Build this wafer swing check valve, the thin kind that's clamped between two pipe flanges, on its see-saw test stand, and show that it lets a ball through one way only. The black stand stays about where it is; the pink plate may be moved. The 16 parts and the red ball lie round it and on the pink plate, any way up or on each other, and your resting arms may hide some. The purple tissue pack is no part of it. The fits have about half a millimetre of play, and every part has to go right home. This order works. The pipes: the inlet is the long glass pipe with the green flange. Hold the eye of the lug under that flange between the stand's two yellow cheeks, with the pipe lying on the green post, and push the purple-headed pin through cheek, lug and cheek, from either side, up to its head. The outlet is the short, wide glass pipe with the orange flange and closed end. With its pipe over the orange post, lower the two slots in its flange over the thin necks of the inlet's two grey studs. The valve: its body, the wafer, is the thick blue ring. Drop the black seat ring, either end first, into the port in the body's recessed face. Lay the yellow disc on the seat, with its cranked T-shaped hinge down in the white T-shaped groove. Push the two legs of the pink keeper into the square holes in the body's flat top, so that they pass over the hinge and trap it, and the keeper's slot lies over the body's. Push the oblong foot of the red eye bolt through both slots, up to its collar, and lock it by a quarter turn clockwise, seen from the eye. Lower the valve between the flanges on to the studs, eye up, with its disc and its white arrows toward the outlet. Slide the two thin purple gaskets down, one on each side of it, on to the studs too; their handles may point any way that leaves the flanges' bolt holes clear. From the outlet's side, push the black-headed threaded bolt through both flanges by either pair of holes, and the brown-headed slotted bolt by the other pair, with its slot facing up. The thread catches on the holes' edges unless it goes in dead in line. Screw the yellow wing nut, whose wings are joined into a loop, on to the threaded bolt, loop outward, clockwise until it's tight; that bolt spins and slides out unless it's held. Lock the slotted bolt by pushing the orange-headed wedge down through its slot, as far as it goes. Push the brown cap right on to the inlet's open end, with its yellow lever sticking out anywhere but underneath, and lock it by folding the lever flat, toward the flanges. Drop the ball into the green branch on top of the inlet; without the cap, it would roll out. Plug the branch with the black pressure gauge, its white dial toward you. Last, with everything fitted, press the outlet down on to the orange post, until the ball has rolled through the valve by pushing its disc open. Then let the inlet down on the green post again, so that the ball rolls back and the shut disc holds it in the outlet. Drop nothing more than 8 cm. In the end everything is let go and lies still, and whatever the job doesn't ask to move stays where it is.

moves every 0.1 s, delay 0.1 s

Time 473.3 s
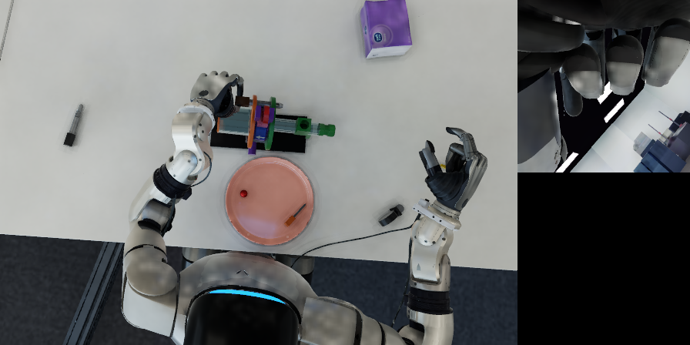C583 R572655282455519587430553452028e565667199 L491691307564577495507501600015e450682254

L505500500
hold
hold
hold
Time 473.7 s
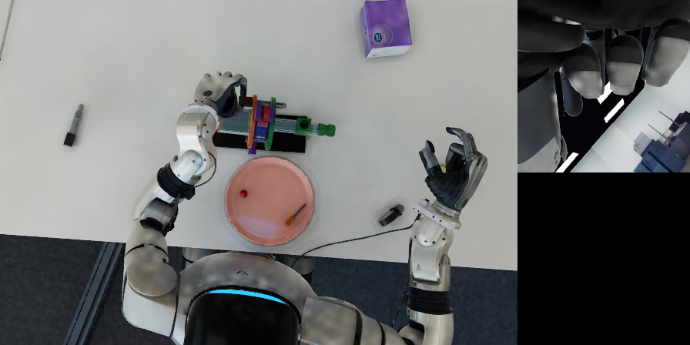C583 R572655282455519587430553452028e565667199 L491691307564577495507501600015e451682255

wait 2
L501500499500500500514
L501500499500500500513
L501500499500500500510
L498502500
L498502500
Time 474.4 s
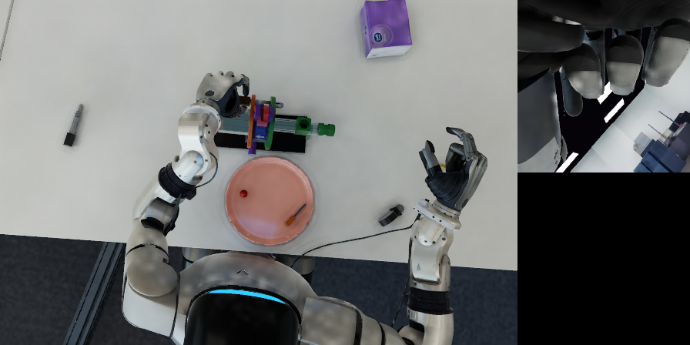C583 R572655282455519587430553452028e565667199 L492690307564576495507500600021e451682255

L498502500
L498502500
L498502500
L498502500
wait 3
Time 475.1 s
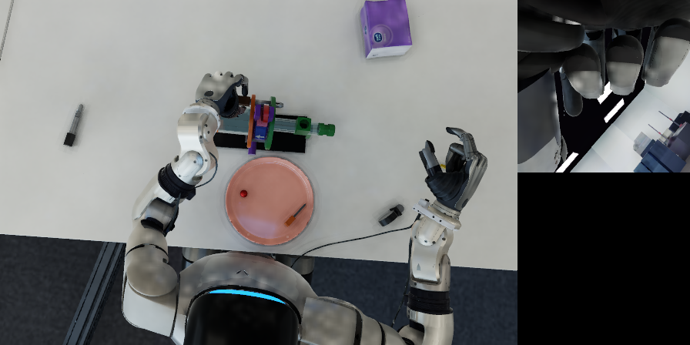C583 R572655282455519587430553452028e565667199 L492691307564577495507501600021e450681255

hold
L491491499
L483482499
L473482492500494499500
L471488484500490498500
L466493480501487498500
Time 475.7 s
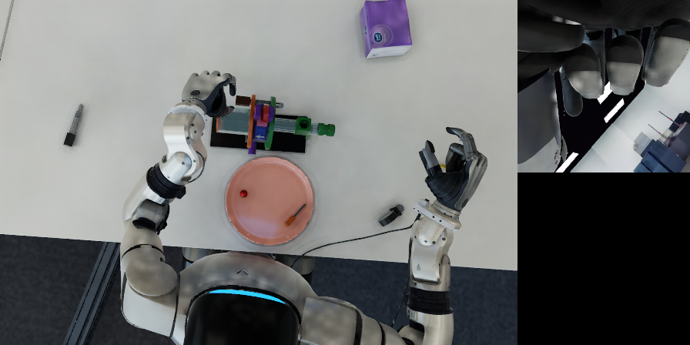C583 R572655282455519587430553452028e565667199 L485688305563577496503502600021e447681254

L478493487502491498500
L477495489503490498500
L472499488502488499500
L463501485501485499500
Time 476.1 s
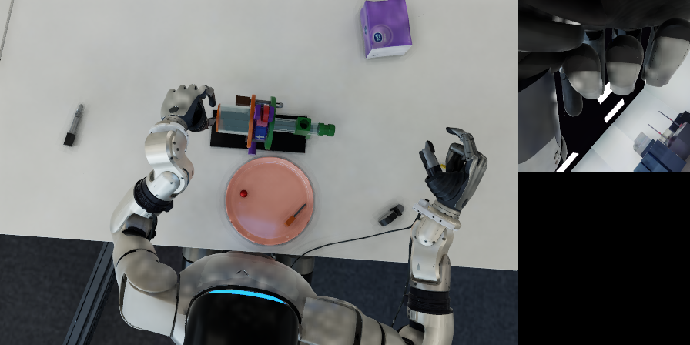C583 R572655282455519587430553452028e565667199 L476687299564577505491502600021e441682249

L462500486502484499500
L462501487502484498500
L463502488503484499500e481498477
L462502489503484499505e483497476
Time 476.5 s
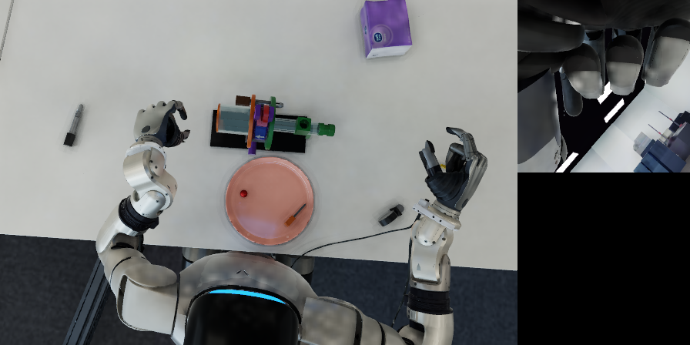C583 R572655282455519587430553452028e565667199 L461690293561577518470502595021e434683239

L461504490502484499505
L464505490501485498500
L462505492502484499500
L461506492502484499500
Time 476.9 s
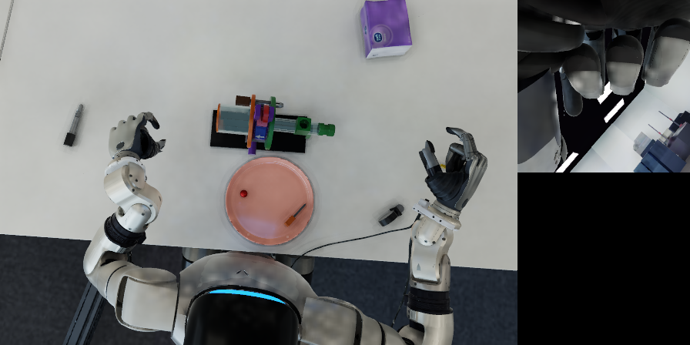C583 R572655282455519587430553452028e565667199 L450692290558576528455502589024e430683231

L462507493502484499500
L462509494502485500500
L460511494501484500500
L462512494500485500500
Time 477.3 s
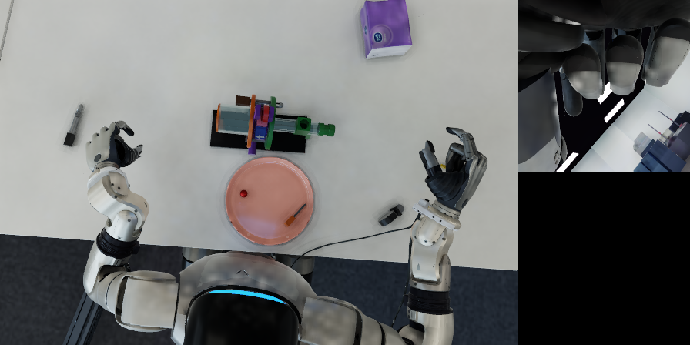C583 R572655282455519587430553452028e565667199 L437695288552576540439500580024e430685224

L461512495500484500505
L460514496500484500505
L461515496500484500500
L461517496500484500500
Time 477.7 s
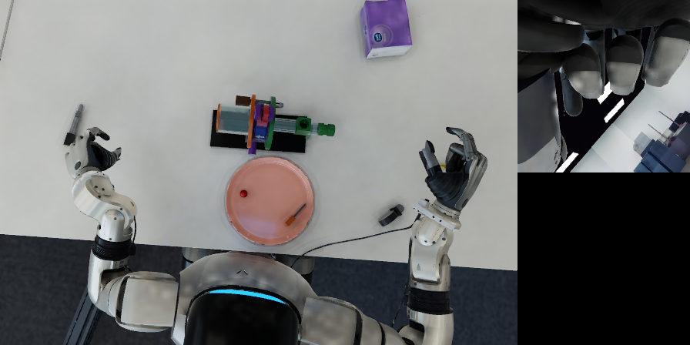C583 R572655282455519587430553452028e565667199 L423700287543575550424500565027e432686221

L460518496500484500500
L461518497500484500500
L461518499500485500500
L461519499500484500500
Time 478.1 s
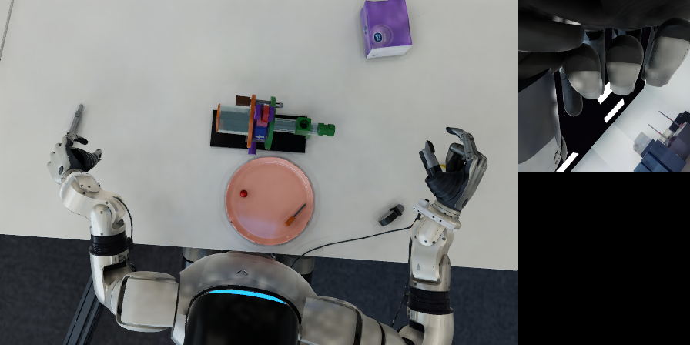C583 R572655282455519587430553452028e565667199 L412705287535575557415500552027e433688221

L463519499500485499500
L475514498499490499500
L480513499499492500500
L483512501499493500500
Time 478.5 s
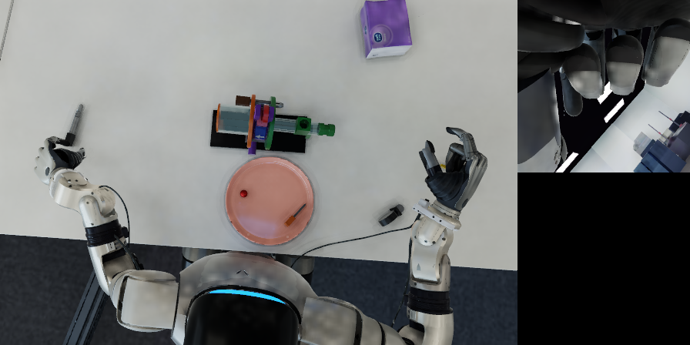C583 R572655282455519587430553452028e565667199 L401711288526575561407501538027e434688226

L483511502500493500500
L485511501500494500500
L487508500500495500500
L490507500500496500500
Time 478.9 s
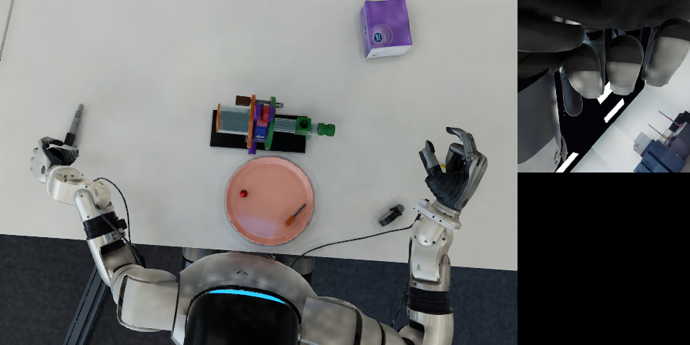C583 R572655282455519587430553452028e565667199 L397714289521574563405501531027e435688229

L492506500500497500500
L491505501500497501500
L492505501500497500500
L492504501
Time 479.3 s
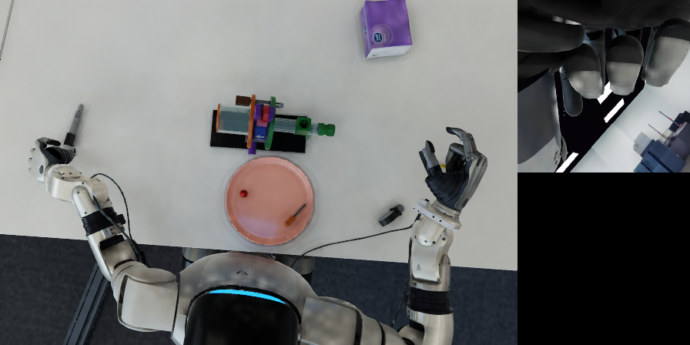C583 R572655282455519587430553452028e565667199 L394716289519574564404501528027e435688231

L494502500
L496500500
L497498499
L498498500
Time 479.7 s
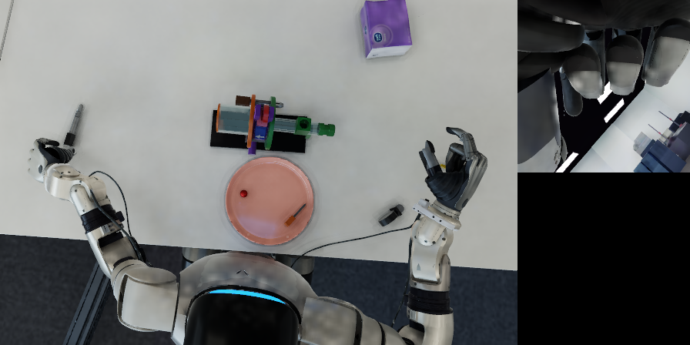C583 R572655282455519587430553452028e565667199 L393717290519574564403502526027e435687232

L498497500
L498498500
hold
hold
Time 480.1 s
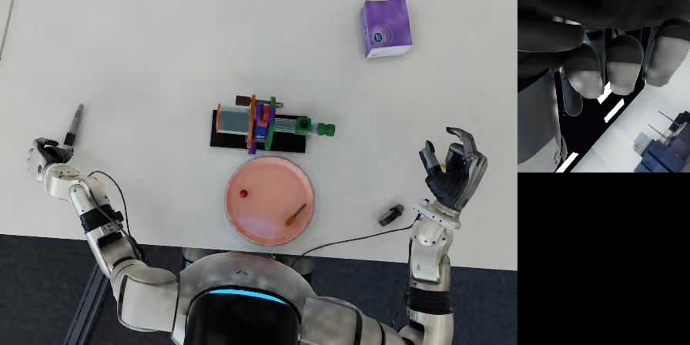C583 R572655282455519587430553452028e565667199 L393717290518574565403501526027e435687232

hold
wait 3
L501504503499499501500
L501506506
L501509506
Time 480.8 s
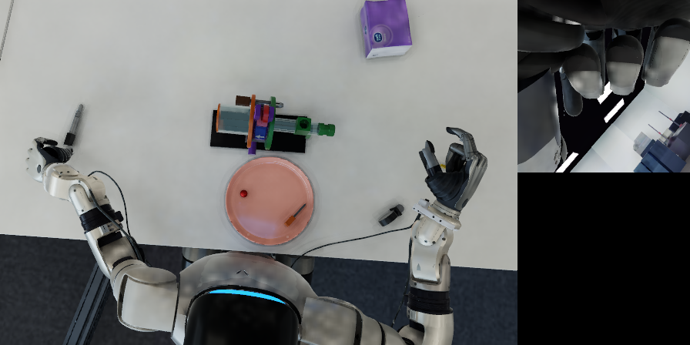C583 R572655282455519587430553452028e565667199 L392717290517574565403500526027e435687233

L502510504
L503509505
L504509506
L504509506
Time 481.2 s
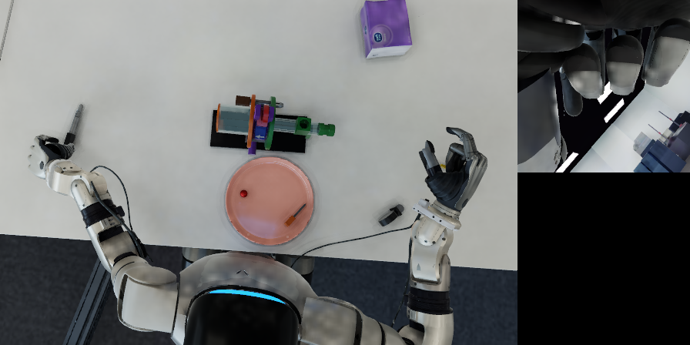C583 R572655282455519587430553452028e565667199 L392719292516575564403499525027e435687235

L504508505
L503506503
L503504502
L503503501500500499471
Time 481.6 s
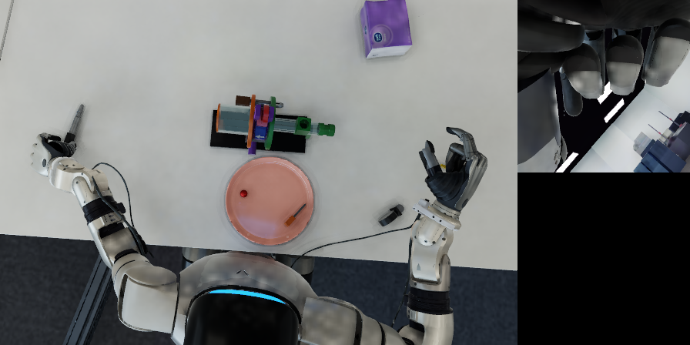C583 R572655282455519587430553452028e565667199 L392721293516575564403499525027e436686236

L503502502500500499471
L504502502500500499484
L503502501500500499484
L502501500500500500484
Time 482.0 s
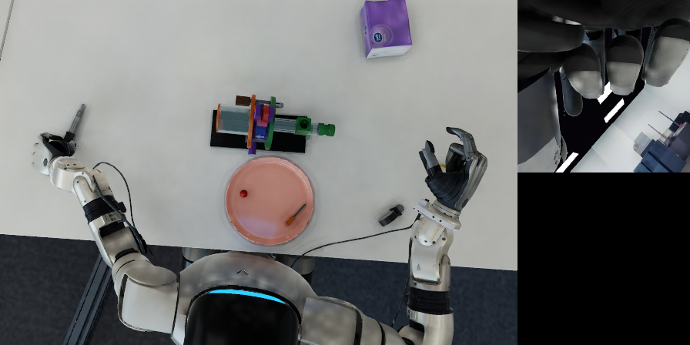C583 R572655282455519587430553452028e565667199 L393721293516575564403499525019e436686237

L502501500
hold
hold
hold
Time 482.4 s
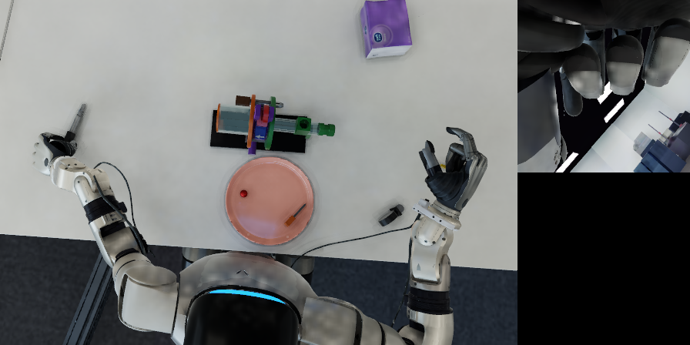C583 R572655282455519587430553452028e564667198 L393721294516575564403499525019e436686237

R487504496500495503500 L500490499
R473508492499490507500 L500480499
R465509490499488509500 L499473500
R462509490499487510500 L497463504502503506490
R462510490499487510500 L498458507502505508490
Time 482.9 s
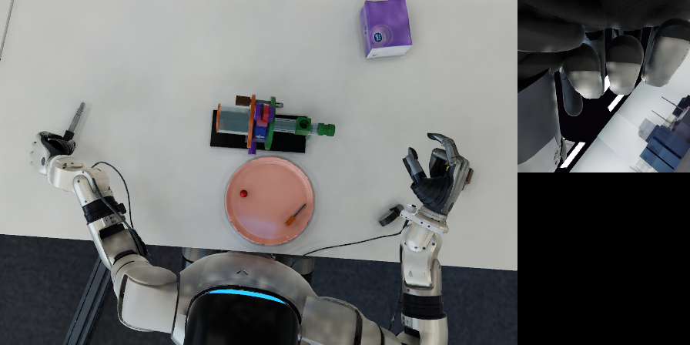C583 R564657280446518582432548445028e563668196 L394716293518575564403501526019e435686236

R462510490499487511500 L499456508502507510490
R460511490498486511500 L501456510503508511490
R458511489498485511500 L504457511503509513490
R461511489498486511500 L504460511503509513490
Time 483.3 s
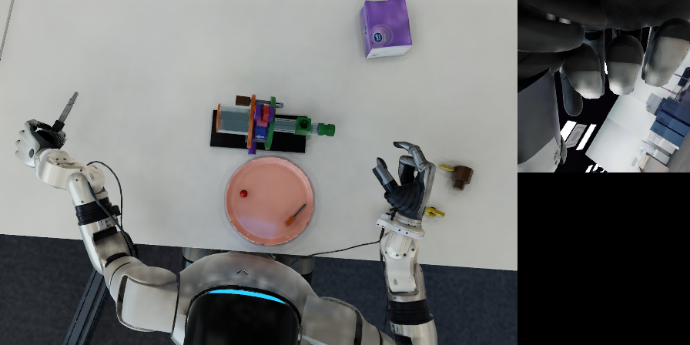C583 R552661277433512573436540435028e561669193 L395702296516575564406491534019e432684235

R461511489499486511500 L505463511503510513490
R459512488498486511500 L507464510504511512490
R460512488498487510500 L507466510504510512490
R459511488498486510500 L509467511504510512490
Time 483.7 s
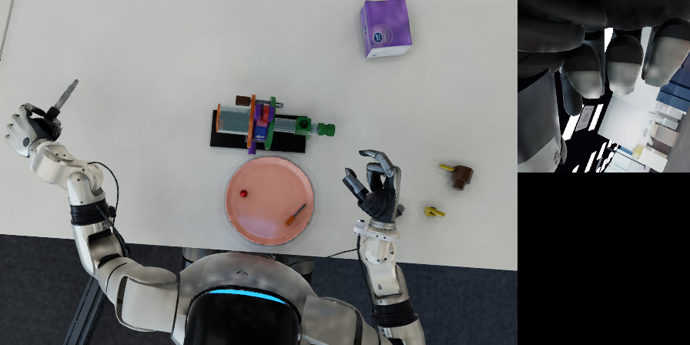C583 R538665273421503561443529424028e558673192 L398690300514575565414476546019e428681235

R458512488498485510500 L511469511504511512490
R460511488499486510500 L511470511505511511490
R459511487499486510500 L513471510505511511490
R458511487498485511500 L515473509505512511490
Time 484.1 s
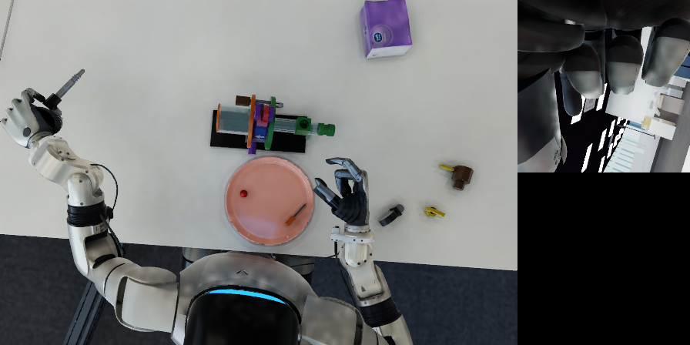C583 R527668271413496550451523416028e556676192 L402683304515574566423467555019e427679235

R460511488498486510500 L515474509505511510490
R459512487498486510500 L517477508505512510490
R457512486498485511500 L518478508506512509490
R459511486498486510500 L518479508506512509490
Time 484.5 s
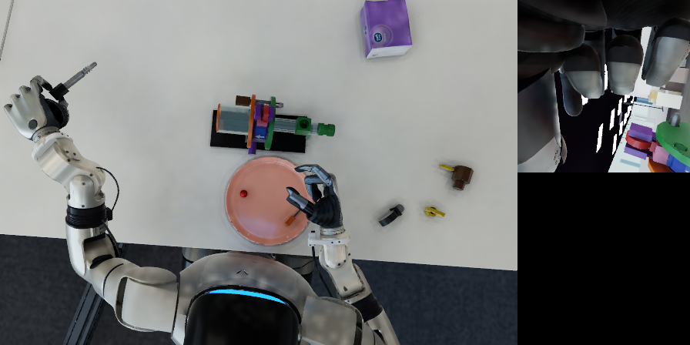C583 R513672267408485535463517409028e552681193 L410676307517573567438456564019e426678234

R472507490498490507500 L524480507507514509490
R485503493499494504500 L530481507508517510490
R492500495499497502500 L537484505509519509490
R494498496 L540488504508520508490
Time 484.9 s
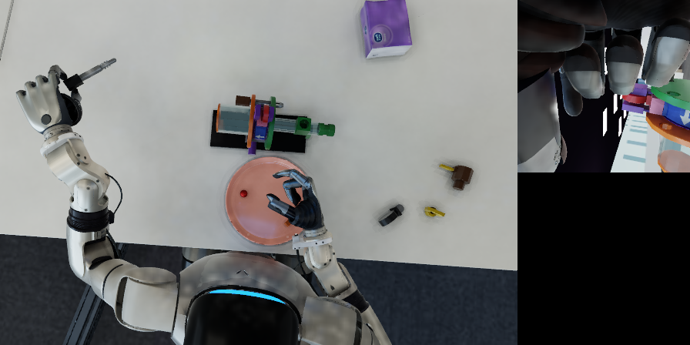C583 R507675266406481529469514406028e549683194 L418672309521570568453447570019e426678234

R494498497 L526491502506513505490
R495498497 L526494500506513504490
R496499497 L530498498507515504490
R498499498 L527498498506513503490
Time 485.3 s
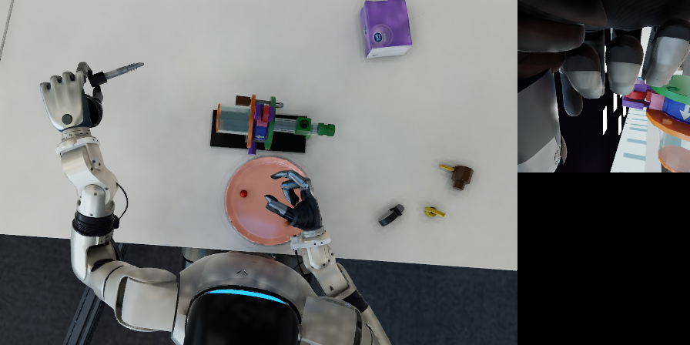C583 R506675265406481528469513406028e549683194 L429671309530568567470440574019e426680232

R499499499 L528499496507513503490
L531502494507514502490
L529503494506514501490
L530504493506514501490
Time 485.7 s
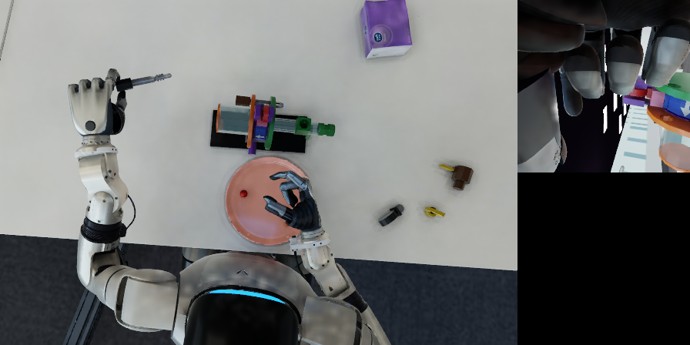C583 R506674265406480527470513406028e549683194 L439673308539565565485435575019e428682229

L531507490507515500490
L530508489506514500490
L530509488506514499490
L531511487506514498490
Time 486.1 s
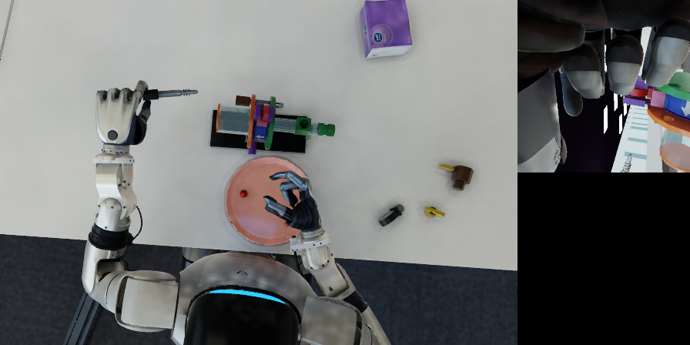C583 R506674265406480527470513406028e549683194 L450677304549562561497431573019e429684225

L532514485506515497490
L529515485506514497490
L525517485505512497490
L520516487504510497490
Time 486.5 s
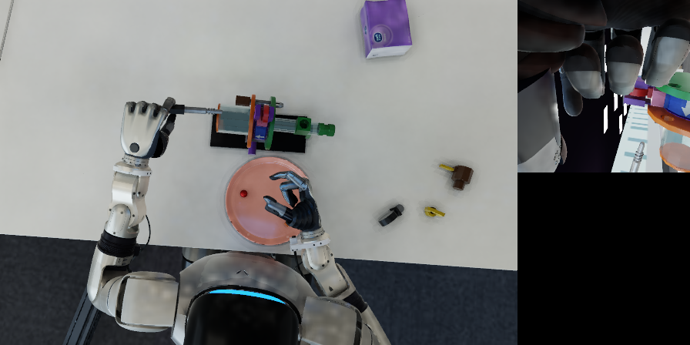C583 R506674265406480527470513406028e549683194 L462684298562557554508427568019e431686220

L516513489503508497490
L512509492503506498490
L509508494502504498490
L507506496502503499490
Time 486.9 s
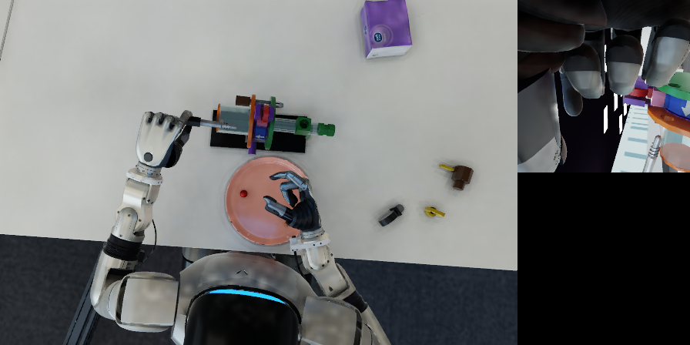C583 R506674265406480527470513406028e549683194 L466688296567555550512425566019e432687218

L506506497
L505505497501501499490
L504504497
L503504497501501499490
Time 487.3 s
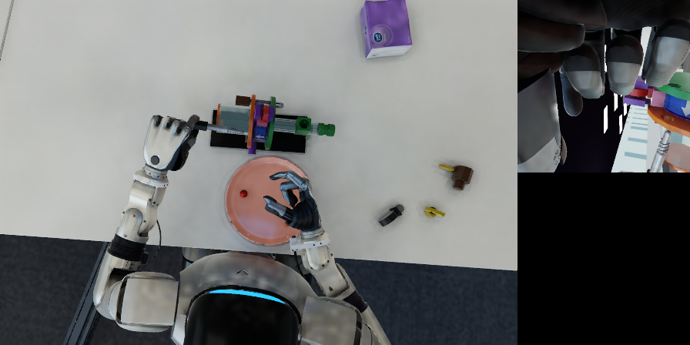C583 R506674265406480527470513406028e549683194 L469690294569554549513425565019e433687218

L504504498
L502503499
hold
L498498500
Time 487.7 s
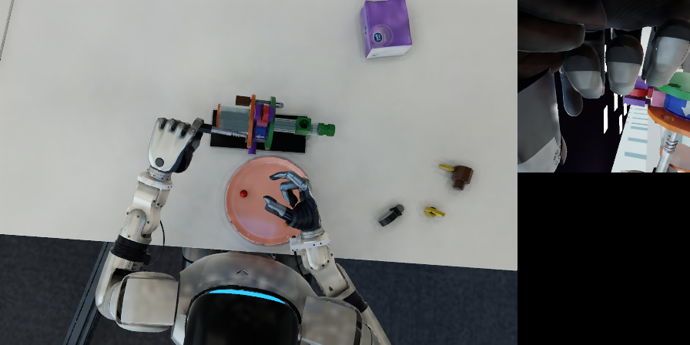C583 R506674265406480527470513406028e549683194 L471692294570554548514425565019e434688217

L498498500
L498498500
L498498500
L498498500
hold
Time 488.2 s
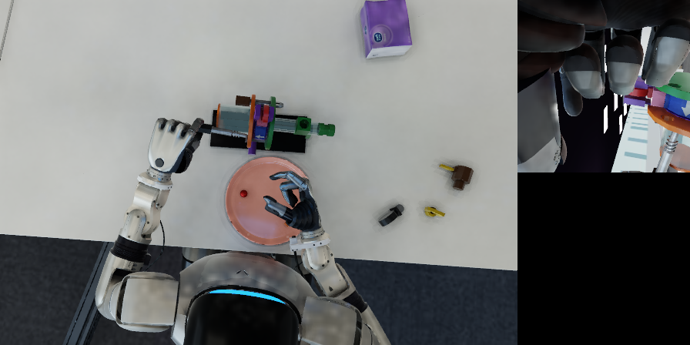C583 R506674265406480527470513406028e549683194 L471692293570553548513425564019e434688217

hold
hold
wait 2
L500499500500500497490
L499498500500499495490
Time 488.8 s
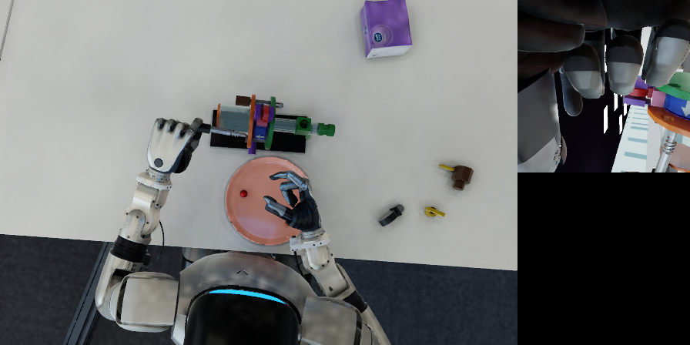C583 R506674265406480527470513406028e549683194 L470691294570553549513424564019e434688217

L499499501500499496490
hold
hold
hold
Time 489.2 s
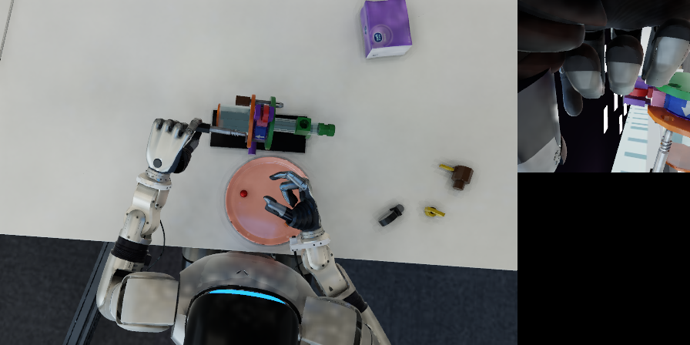C583 R506674265406480527470513406028e549683194 L470691294571550549510424564019e435688217

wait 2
L501499500501498497490
L502499499503495495490
L502500499502496496490
L502501498
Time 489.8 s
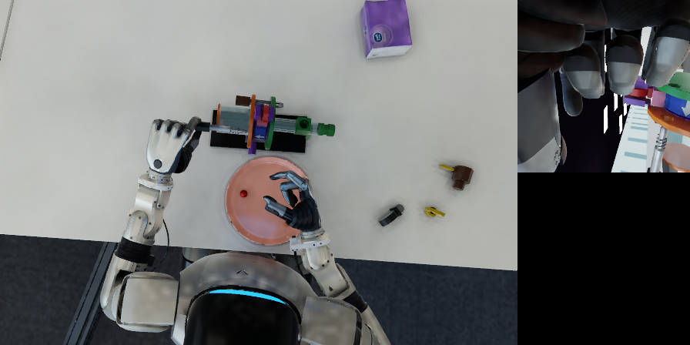C583 R506674265406480527470513406028e549683194 L470691294571545553502422563019e436689216

L502501498
L501501498
L501501499
L501501499
L502501499
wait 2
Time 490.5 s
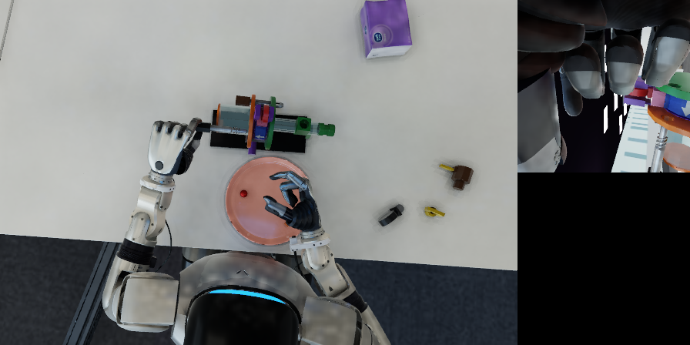C583 R506674265406480527470513406028e549683194 L471691294571546553503422562019e437689216

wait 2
L502500499
L504501499
L506501499
L507501499
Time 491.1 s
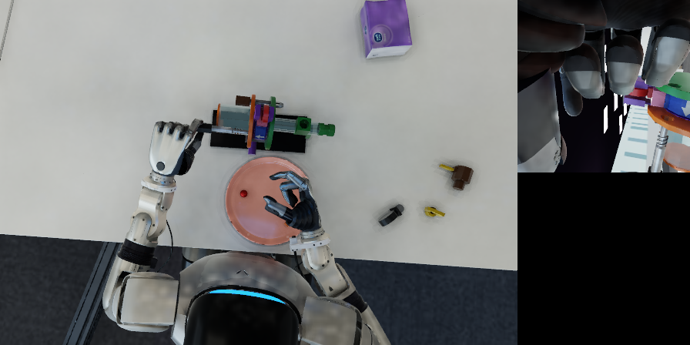C583 R506674265406480527470513406028e549683194 L471691293571546553504422562019e437689216

L508501499500499500490
L508501500
L506500500
L503500500
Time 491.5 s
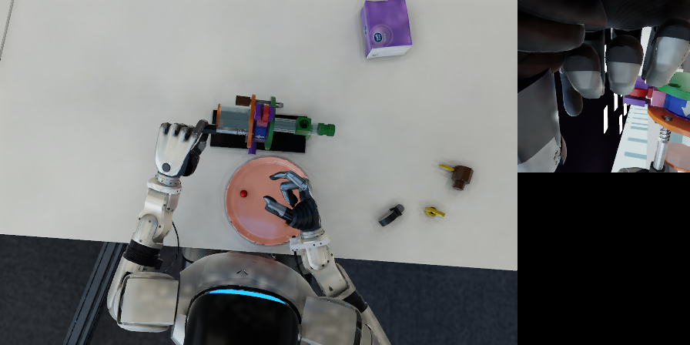C583 R506674265406480527470513406028e549683194 L474692293571546554503422563019e439690215

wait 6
L502500500
L503500500
L503500500
L503500500
